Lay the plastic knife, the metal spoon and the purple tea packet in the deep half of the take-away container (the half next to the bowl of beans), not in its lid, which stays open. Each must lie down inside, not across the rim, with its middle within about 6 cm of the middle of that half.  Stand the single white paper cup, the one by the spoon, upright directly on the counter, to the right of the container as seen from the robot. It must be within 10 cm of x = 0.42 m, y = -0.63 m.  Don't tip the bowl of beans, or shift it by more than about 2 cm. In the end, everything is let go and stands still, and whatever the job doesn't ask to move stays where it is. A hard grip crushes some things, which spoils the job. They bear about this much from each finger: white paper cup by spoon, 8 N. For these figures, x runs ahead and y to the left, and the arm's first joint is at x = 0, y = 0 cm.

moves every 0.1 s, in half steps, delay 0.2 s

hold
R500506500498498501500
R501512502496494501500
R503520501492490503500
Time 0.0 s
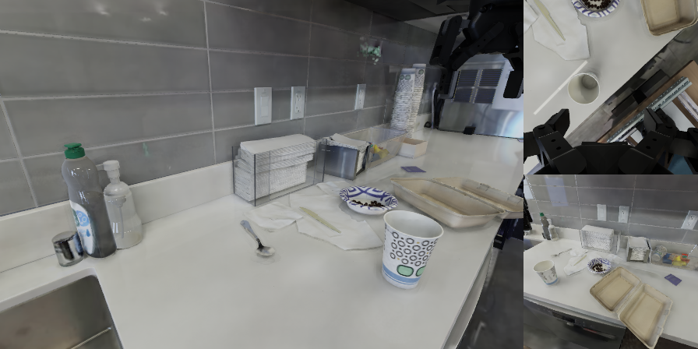C520 R583506346501600499600499496085

R504530502491486504500
R506542501486480504500
R507552500483476507500
R507560500479472509500
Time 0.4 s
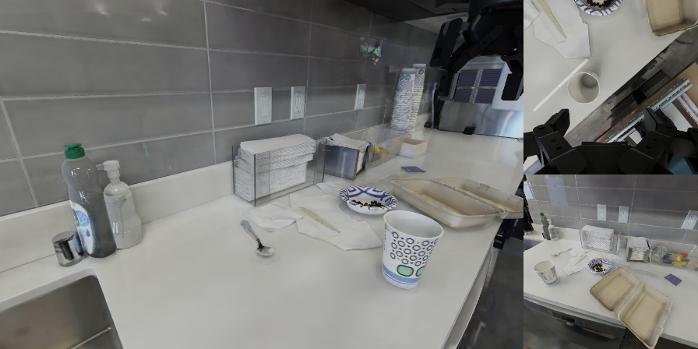C520 R583508346500600497600500501085

R509568499477468513500
R508574497475466517500
R509578496475462519500
R510582493474460522500
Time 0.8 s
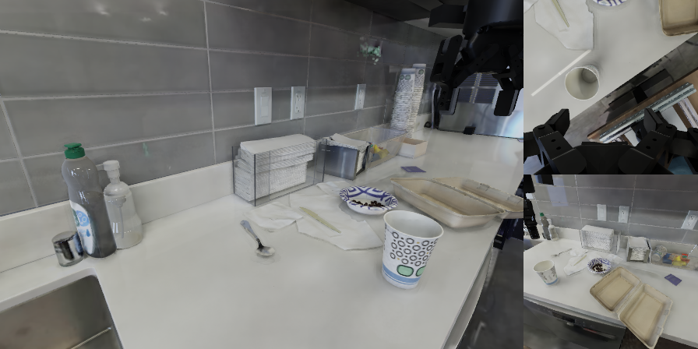C520 R584513347498600490599503511085

R510586493475458527500
R511588491474456529500
R509590489476456536500
R508590487476456540500
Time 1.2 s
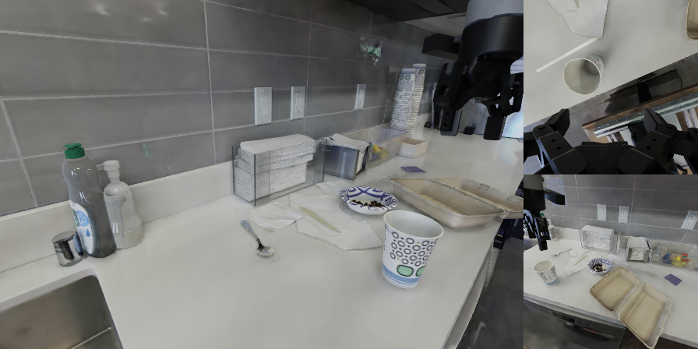C520 R585522346491598480595514526085

R507590486477456544500
R506590484480456549500
R505588482482456553500
R504586481487458557500
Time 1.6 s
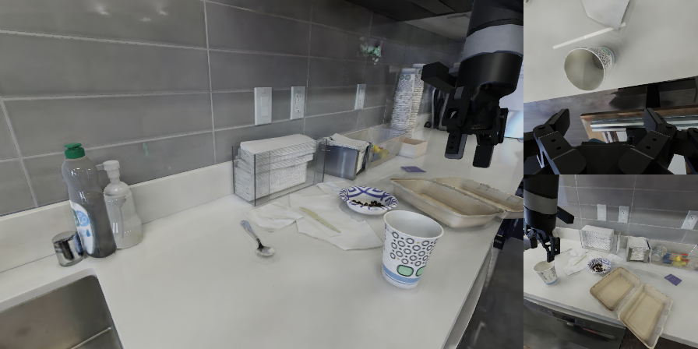C520 R586533345481593468585531542085

R503582479490460560500
R501578480495462564500
R498574479498466566500
R497570481502468568500
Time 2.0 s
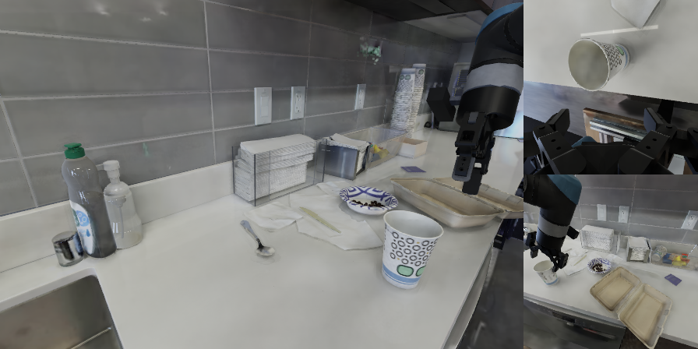C520 R587544344466584458564554555085

R494566480508472569500
R492562481512474572500
R489558483516478571500
R488552486521482570500
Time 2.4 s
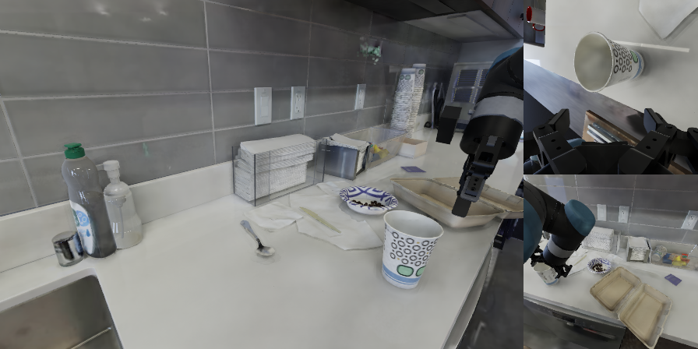C520 R586552342450573454539567563085

R487548487525486570500
R486542490528490568500
R486538493532494565500
R485534496534498562500
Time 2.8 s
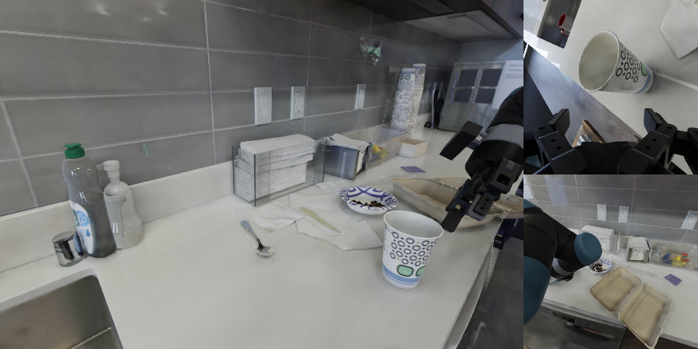C520 R585558340434560455513568572085

R485530496536502560500
R484528498537504555500
R486524500537506552500
R487520502537508548500
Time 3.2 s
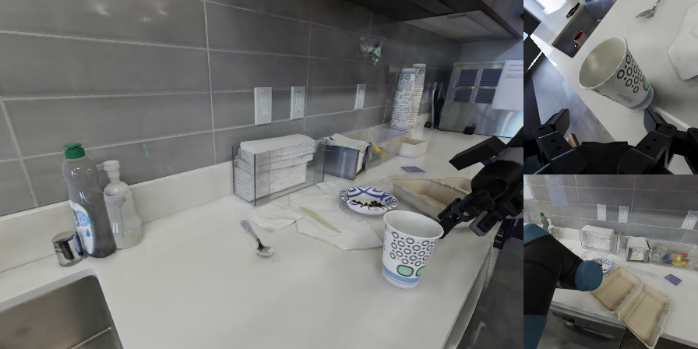C520 R584561340422549461498559580085

R488518503537510545500
R489514505537512540500
R489512505536512536500
R489510505533512531500
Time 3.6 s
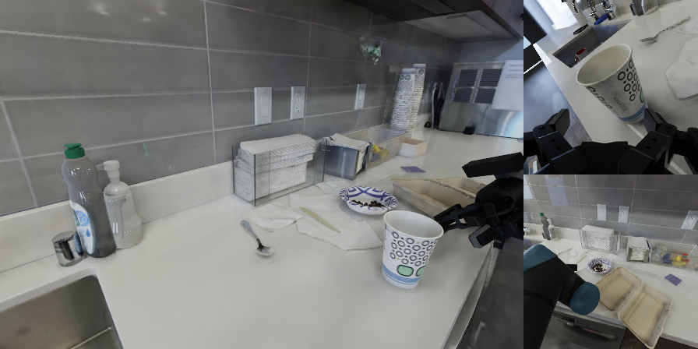C520 R582564341411536472489542590085

R490508507531512528500
R492508506527512523500
R493506504523512520500
R492506503518510517500
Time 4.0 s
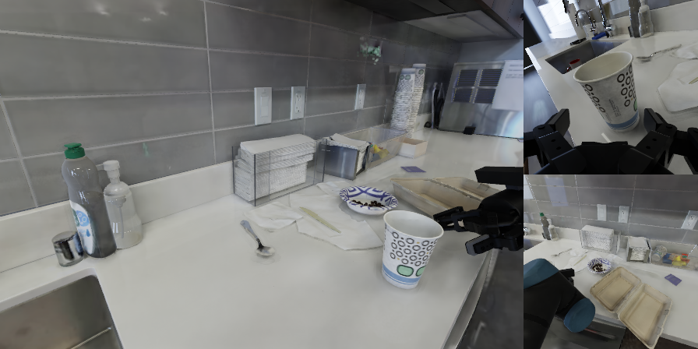C520 R581565342406529481489527596085

R494504502513508513500
R496502501509506511500
R494502499504504507500
R496502498
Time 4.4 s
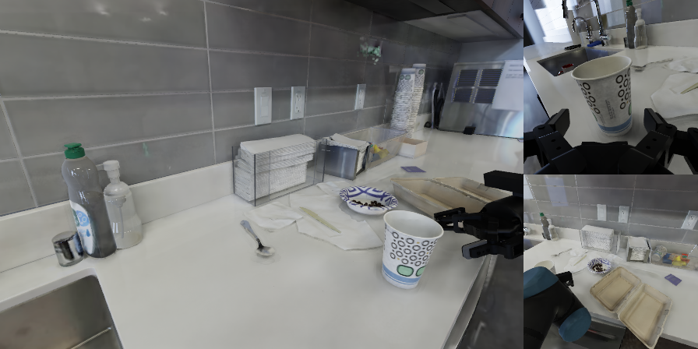C520 R581565343404524487491518598085

R496502498
R498500497
hold
hold
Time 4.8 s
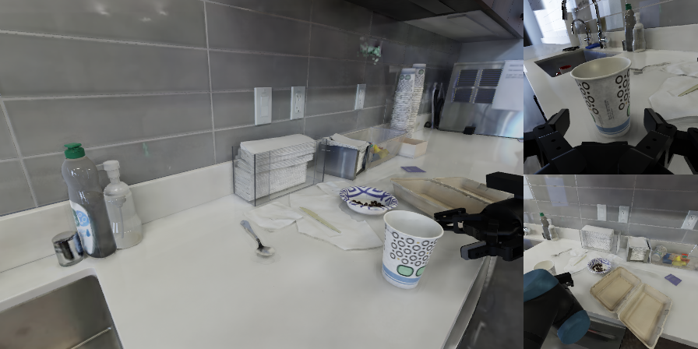C520 R581565343403523488492517598085

hold
hold
hold
hold
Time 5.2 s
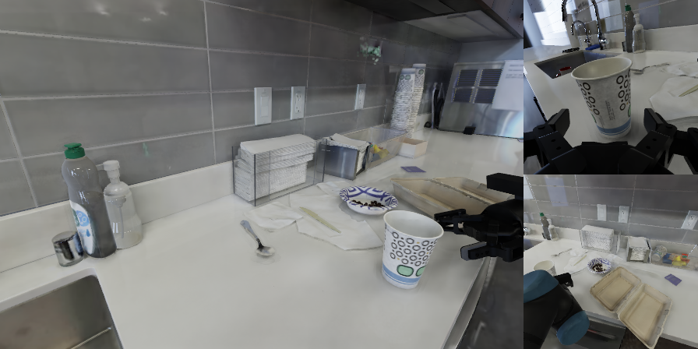C520 R580565343403522488492518598085

R487502499504498499500
R477504498507498500500
R464506497510498501500
R459508496513498501500
R458508495513496501500
R459508496513496501500
R463506496513496501500
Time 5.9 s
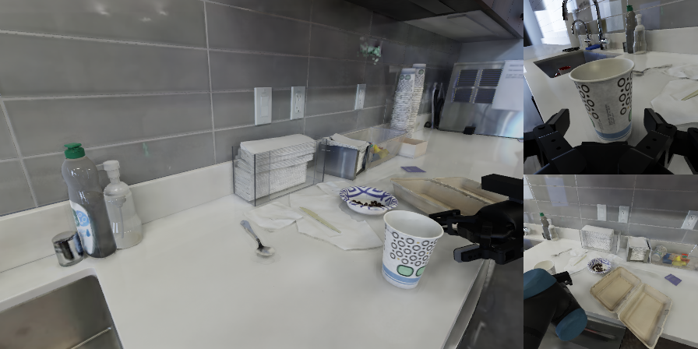C520 R576566342403522488491514599085

R466506496512498499500
R469506497510498501500
R472506497510498501500
R473504496510498501500
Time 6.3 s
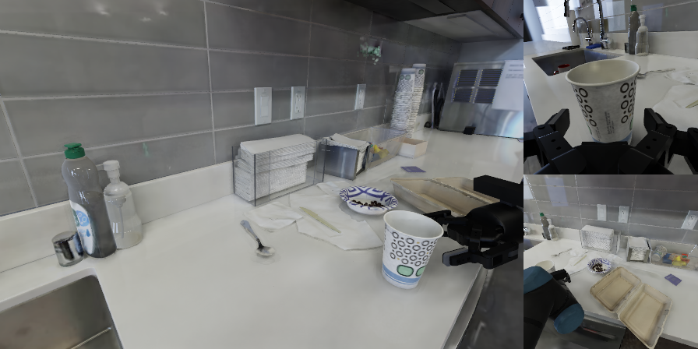C520 R572567342403522488490510599085

R476504497507498500500
R477504498507498500500
R479502497507498500500
R482502498507498500500
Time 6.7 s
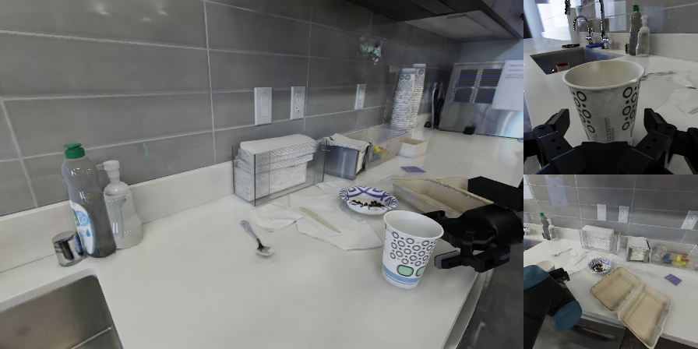C520 R569568341403522488489506599085

R484502498
R484502498
R487502499
R487502499
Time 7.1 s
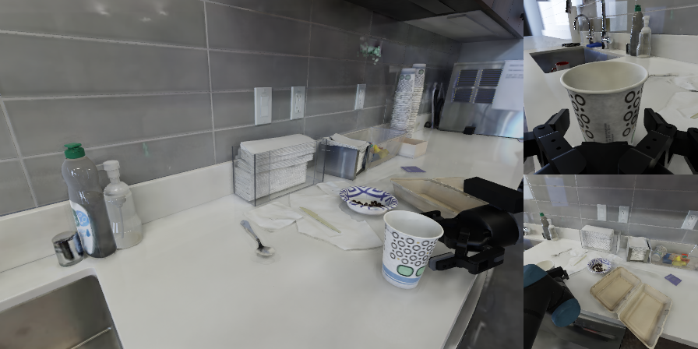C520 R567568341403522488489504599085

R489502498503498501500
R490502499
R490502499504498499500
R490502499
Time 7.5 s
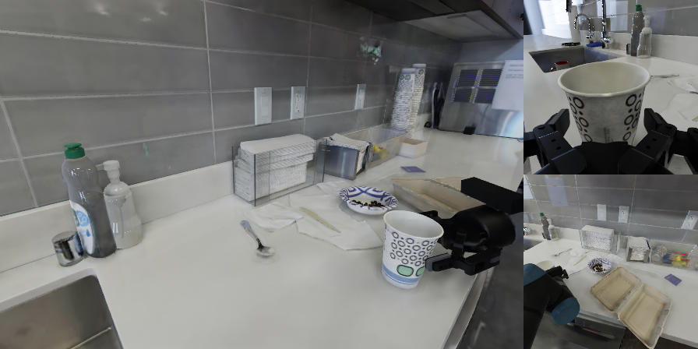C520 R566568341403522488488503599085

R490502499
R490502499
R492502498503500501500
R492502498
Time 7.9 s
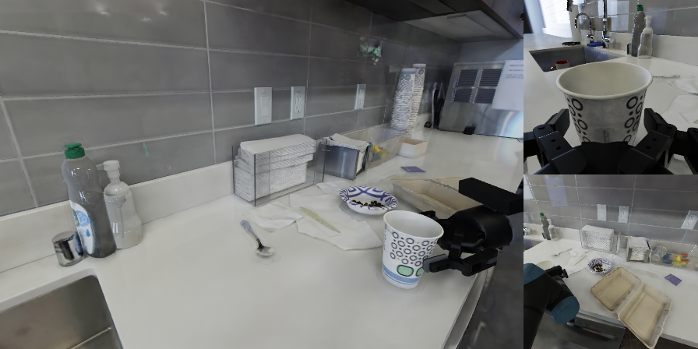C520 R565568341403523488488502599085

R492502498
R492502498503500501500
R492500498
R494500499
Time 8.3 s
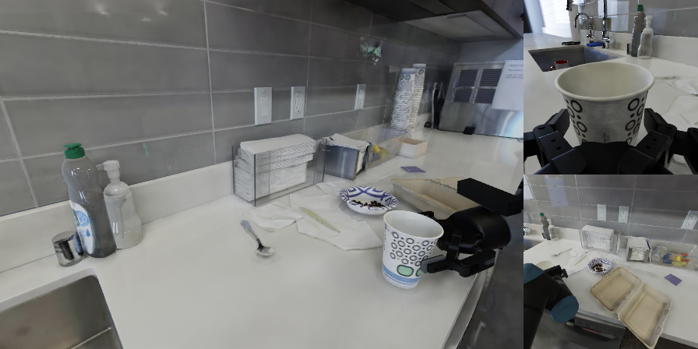C520 R564568341403522488488502599085

R496500501
hold
hold
hold
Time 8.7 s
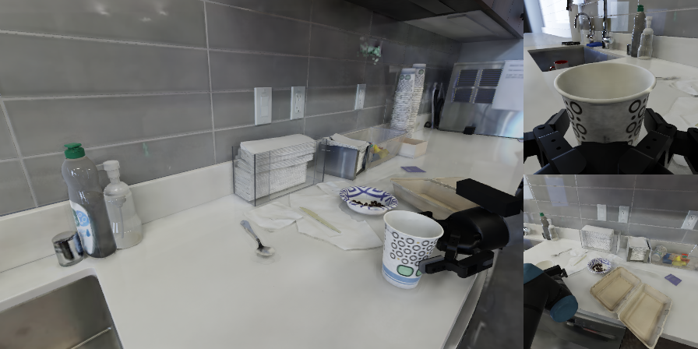C520 R563568341403522488488501599085

hold
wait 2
R500500500500500500491
R500500500500500500491
R500500500500500500491
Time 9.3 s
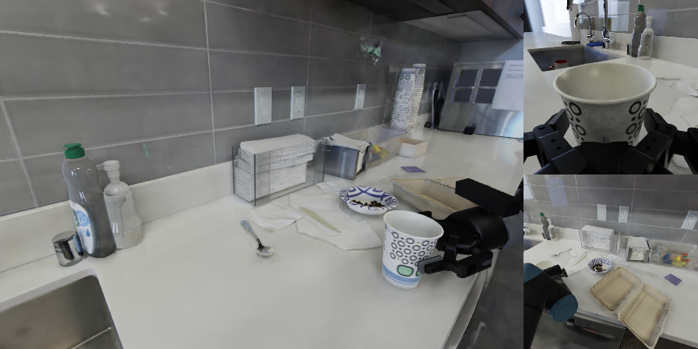C520 R563569341403522488488501599085

hold
hold
hold
hold
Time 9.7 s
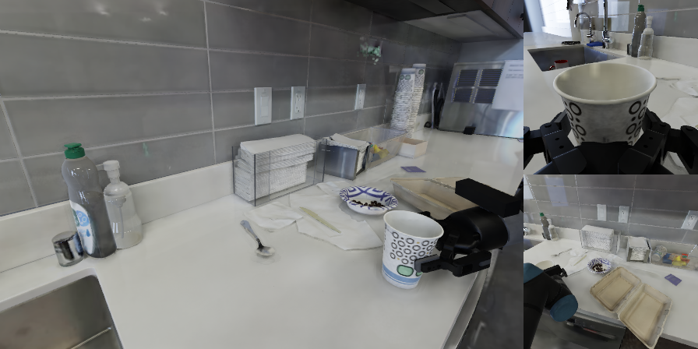C520 R563569341403522488488501599076

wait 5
R502488499
R502476499
R500464500
R501456502
R501452502
R501450502
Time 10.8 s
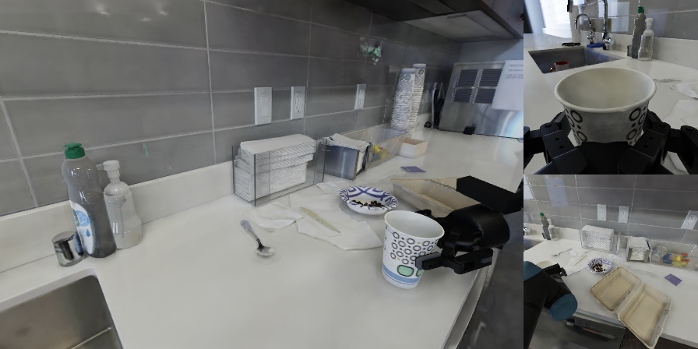C520 R563566340403522488488501599076

R501448502
R501452502
R501450502
R501450502
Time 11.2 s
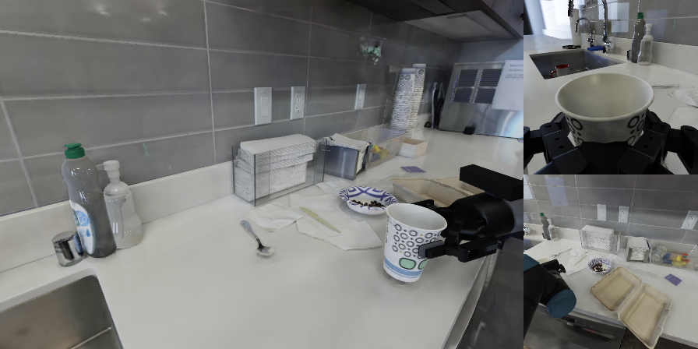C520 R563561341403522488488501599076

R501450502
R501448502
R501448502
R501448502
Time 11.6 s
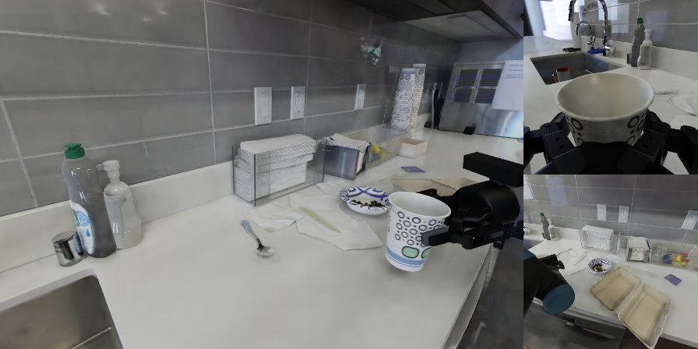C520 R563554341403522488488501599076

R501448502
R501450502
R500462500
R500474500
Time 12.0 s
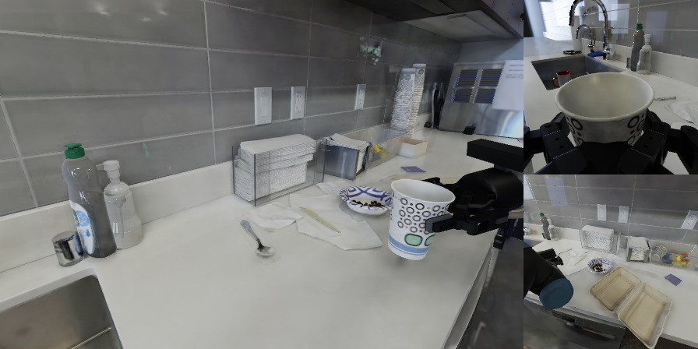C520 R563549341403522488488501599076

R500484500
R500492500
R501494502
hold
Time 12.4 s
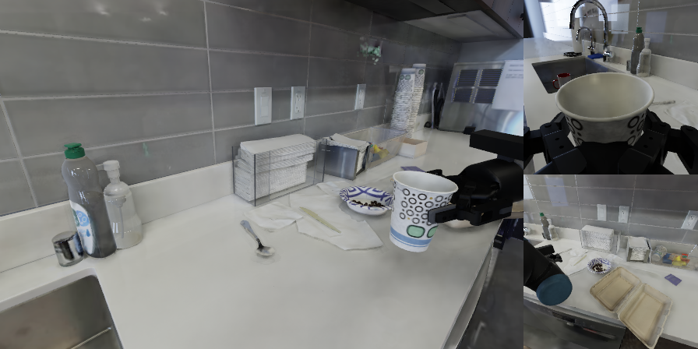C520 R563546341403522488488501599076

hold
hold
hold
hold
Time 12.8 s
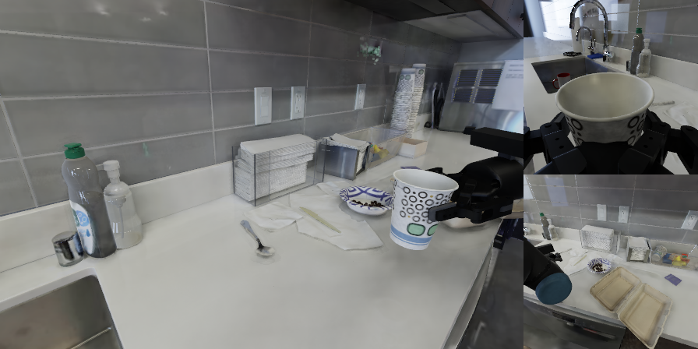C520 R563545341403522488488501599076

hold
R503502505
R512502528501504497500
R527502562501510494500
R548502605499518491500
R571500650498526489500
R597500692496534486500
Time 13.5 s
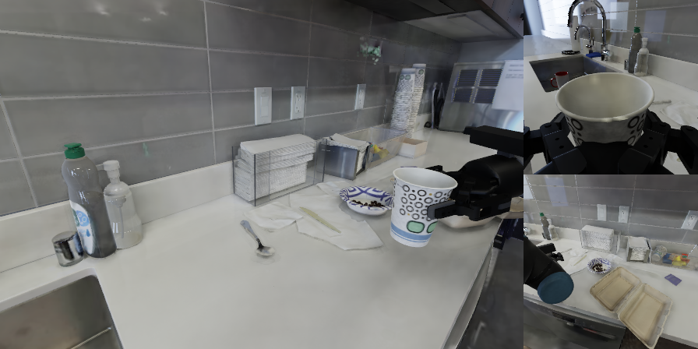C520 R565545345403524490490500600076

R623500728496540486500
R603500686497534488500
R623500706498538489500
R650498727498544489500
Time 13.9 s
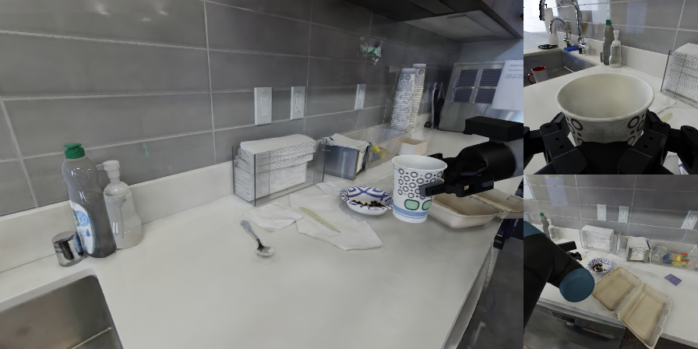C520 R576545368405530504504501600076

R625498683497536492500
R655498709498542494500
R683498727499548496500
R651500683499538498500
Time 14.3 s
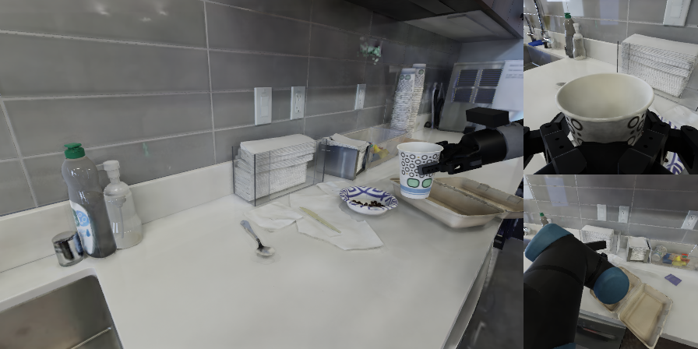C520 R592544392408534518520501598076

R682498703499544498500
R709500712501548502500
R670500668501538502500
R698502678502542503500
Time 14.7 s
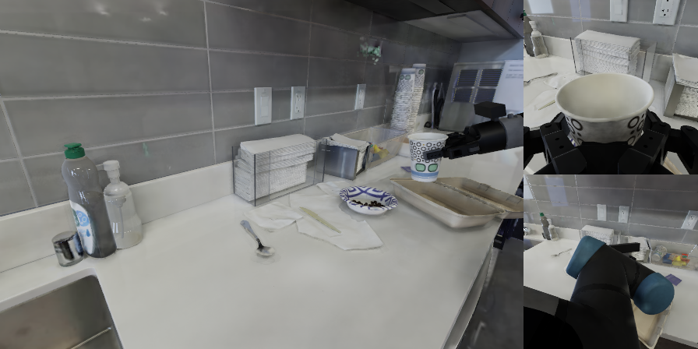C520 R612543417413536535537500593076

R716504676503544505500
R676506637503536505500
R696508638504538507500
R706510632506538508500
